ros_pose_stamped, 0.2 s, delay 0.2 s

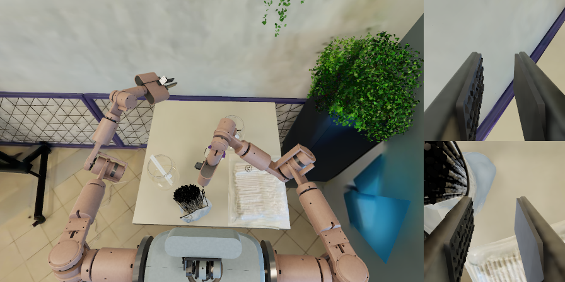R 363 26 238, -1 17 -98, 93 -37 -7, 28. L 826 209 352, 69 -56 -45, -72 -59 -37, 18. Camera -4 -17 1239, 49 2 -87, 3 -100 0
right_pose: {position: {x: 0.3633, y: 0.0256, z: 0.2381}, orientation: {x: -0.825, y: -0.558, z: -0.045, w: 0.074}}
right_gripper: {position: 0.0279}
left_pose: {position: {x: 0.8260, y: 0.2093, z: 0.3524}, orientation: {x: 0.724, y: -0.446, z: 0.522, w: 0.068}}
left_gripper: {position: 0.0183}

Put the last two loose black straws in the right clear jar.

right_pose: {position: {x: 0.3101, y: 0.0196, z: 0.2354}, orientation: {x: -0.791, y: -0.609, z: -0.018, w: 0.061}}
right_gripper: {position: 0.0286}
left_pose: {position: {x: 0.8237, y: 0.2062, z: 0.3487}, orientation: {x: 0.724, y: -0.445, z: 0.522, w: 0.066}}
